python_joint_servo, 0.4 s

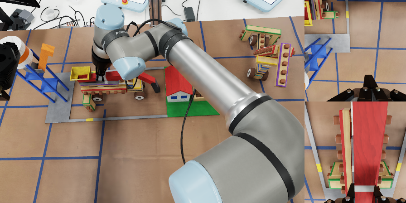R joints 120 -46 60 -116 -72 120, 606 228 162, 0 38 -93, -100 -3 -1, 24. L joints -79 -76 -94 -97 102 100, 404 377 404, 0 20 -98, -100 -2 0, 0. Camera 192 -19 828, 41 5 -91, 0 -100 -5
right.servo_j([2.091, -0.811, 1.056, -2.018, -1.251, 2.091])
right.gripper.move(0.024)
left.servo_j([-1.379, -1.325, -1.646, -1.696, 1.783, 1.740])
left.gripper.move(0.000)

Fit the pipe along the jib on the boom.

right.servo_j([2.096, -0.801, 1.032, -1.996, -1.253, 2.094])
right.gripper.move(0.000)
